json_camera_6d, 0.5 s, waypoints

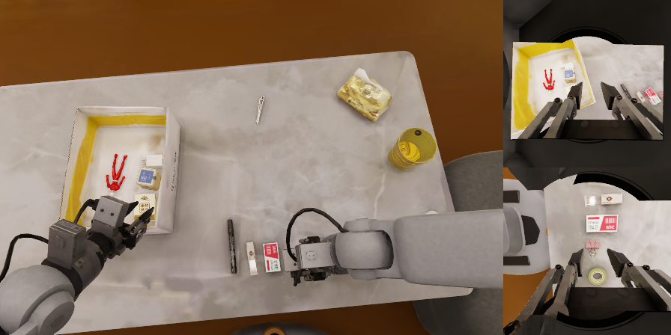R 111 226 868, -26 31 92, -10 -95 29, 46. L -231 85 767, 26 -36 90, 94 31 -15, 38. Camera 955, 0 -29 -96
{"right": {"position": [0.111, 0.226, 0.868], "rotation": [-0.961, 0.014, -0.275, -0.097, -0.952, 0.291], "gripper": 0.046}, "left": {"position": [-0.231, 0.085, 0.767], "rotation": [0.228, -0.879, -0.419, 0.937, 0.314, -0.151], "gripper": 0.038}}

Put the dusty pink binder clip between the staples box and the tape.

{"right": {"position": [0.129, 0.211, 0.821], "rotation": [-0.961, 0.031, -0.276, -0.109, -0.956, 0.273], "gripper": 0.047}, "left": {"position": [-0.231, 0.085, 0.767], "rotation": [0.223, -0.885, -0.409, 0.941, 0.305, -0.146], "gripper": 0.038}}
